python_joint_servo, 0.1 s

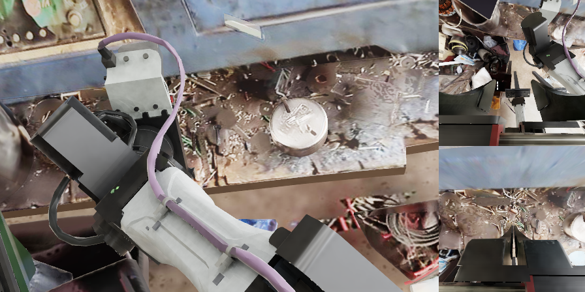R joints 35 122 82 -12 32 34, 455 74 22, 72 -14 -68, -19 -98 0, 2. L joints 11 84 110 -86 6 10, 274 189 307, 50 -2 -87, -3 -100 0, 87. Camera 140 -43 714, 39 8 -92, -24 -95 -18
right.servo_j([0.605, 2.138, 1.426, -0.206, 0.555, 0.599])
right.gripper.move(0.002)
left.servo_j([0.188, 1.472, 1.917, -1.506, 0.110, 0.181])
left.gripper.move(0.087)

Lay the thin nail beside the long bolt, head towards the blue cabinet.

right.servo_j([0.607, 2.151, 1.426, -0.206, 0.555, 0.602])
right.gripper.move(0.000)
